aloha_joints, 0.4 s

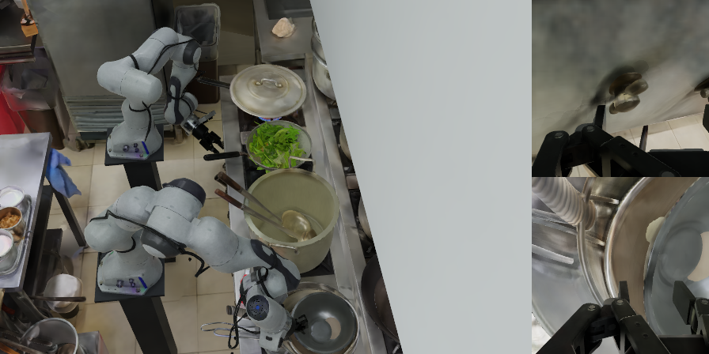R joints -50 34 20 -128 48 172 -8, 504 -582 140, 36 10 -93, 89 25 38, 45. L joints 58 88 4 -96 -83 113 -30, 312 494 -165, 68 -58 -45, -35 -79 50, 88. Camera 321 -1318 1968, 7 61 -79, 99 -11 0
[1.016, 1.541, 0.075, -1.679, -1.450, 1.973, -0.517, 1.00, -0.866, 0.587, 0.357, -2.229, 0.832, 3.005, -0.133, 0.51]

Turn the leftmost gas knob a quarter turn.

[1.023, 1.564, 0.083, -1.646, -1.431, 1.949, -0.527, 1.00, -0.892, 0.404, 0.332, -2.333, 0.754, 2.862, -0.290, 0.52]
